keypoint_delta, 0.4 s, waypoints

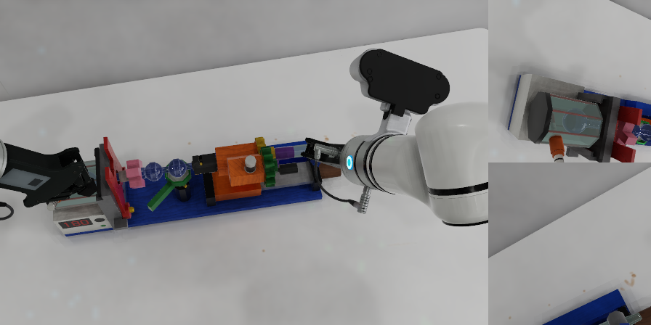R 104 654 346, -20 85 49, 93 32 -16, 8. L -190 602 275, 46 86 20, 79 -50 35, 0. Camera 785, 0 89 46, 100 0 0

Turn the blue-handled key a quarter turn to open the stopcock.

R510505497493491507472493502
